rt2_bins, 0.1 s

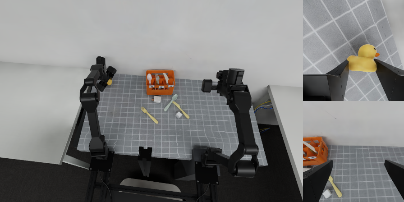R 351 -296 332, 76 0 -65, 2 -100 1, 86. L 510 369 45, 32 -1 -95, 84 -46 29, 38. Camera -154 29 1009, 48 1 -88, 7 -100 2

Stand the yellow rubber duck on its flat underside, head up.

0 128 128 128 128 128 128 0 127 127 129 136 119 120 154
